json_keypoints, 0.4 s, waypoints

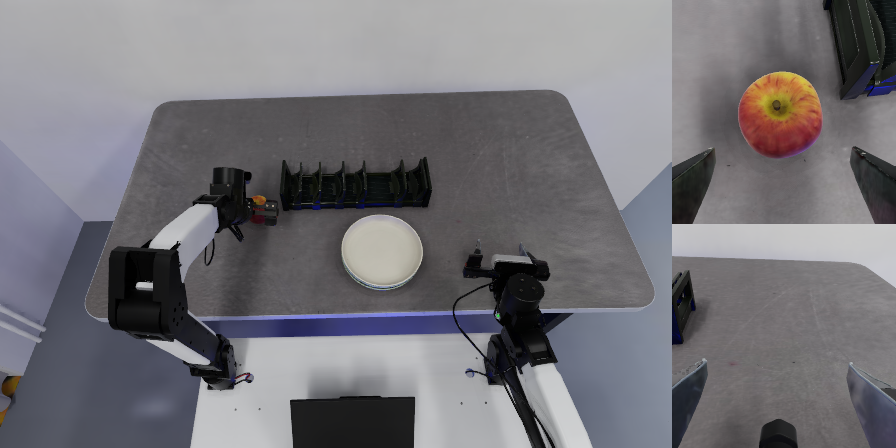R 238 -316 119, 97 -15 -21, -14 -99 2, 85. L 374 259 82, 55 -6 -83, -11 -99 0, 84. Camera -193 31 904, 54 2 -84, -1 -100 -3
{"right": {"points": [121.8, -298.9, 144.0, 245.5, -264.3, 117.6, 230.2, -368.5, 119.9]}, "left": {"points": [308.2, 265.6, 182.2, 368.3, 206.8, 82.0, 379.7, 310.3, 82.1]}}

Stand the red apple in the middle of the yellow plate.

{"left": {"points": [342.9, 262.3, 135.6, 404.1, 203.0, 36.1, 415.8, 307.5, 36.5]}}
